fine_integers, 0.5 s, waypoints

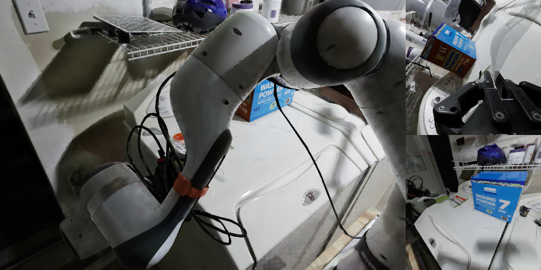R 413 223 92, 25 -96 -12, -53 -3 -85, 9. Camera 5 511 539, 66 -48 -57, -57 -82 3
41334,22280,9182,8636,-20390,19436,897

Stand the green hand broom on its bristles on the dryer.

41323,22569,7549,8557,-20703,19330,452
